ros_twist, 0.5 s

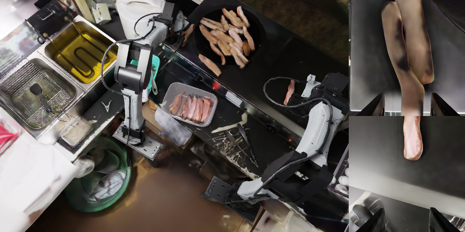R 395 -249 236, 35 6 -93, 17 -99 0, 41. L 466 312 156, 46 -4 -89, -11 -99 -1, 43. Camera -101 -14 1007, 28 17 -94, 51 -86 0

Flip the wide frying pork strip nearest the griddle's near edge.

right_twist: {linear: {x: 0.000, y: 0.000, z: 0.000}, angular: {x: 0.00, y: 0.00, z: 0.00}}
right_gripper: {position: 0.042}
left_twist: {linear: {x: 0.000, y: 0.000, z: 0.000}, angular: {x: 0.00, y: 0.00, z: 0.00}}
left_gripper: {position: 0.030}
